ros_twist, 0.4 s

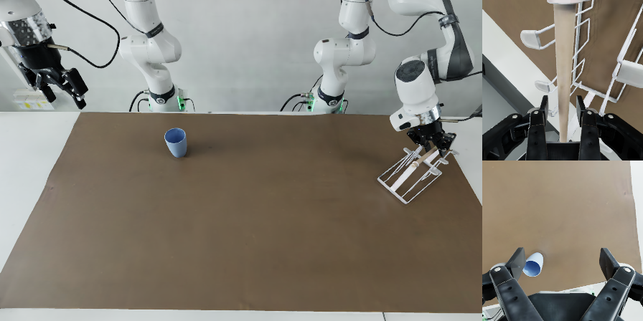R 527 -472 400, 10 1 -99, -29 -96 -4, 87. L 483 623 165, 19 59 -79, -69 -49 -53, 40. Camera 1051 -44 883, -59 1 -81, 0 100 2

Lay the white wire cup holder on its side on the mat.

right_twist: {linear: {x: 0.000, y: 0.000, z: 0.000}, angular: {x: 0.00, y: 0.00, z: 0.00}}
right_gripper: {position: 0.087}
left_twist: {linear: {x: 0.000, y: -0.001, z: -0.001}, angular: {x: 0.00, y: 0.00, z: 0.00}}
left_gripper: {position: 0.036}
